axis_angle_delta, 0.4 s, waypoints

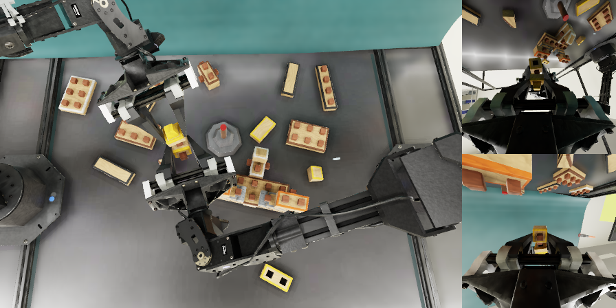R 56 73 183, 93 26 -27, -27 96 0, 30. L 72 82 227, -58 -33 -75, 31 -94 17, 30. Camera -120 -7 704, 29 -2 -96, -3 -100 1

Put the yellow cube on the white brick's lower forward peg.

right position: -0.3 -0.1 -0.3; rotation: -0.45 -0.78 0.44 0.8; gripper: 0.0
left position: -0.2 0.0 -0.9; rotation: 0.66 0.67 -0.34 0.8; gripper: 0.0
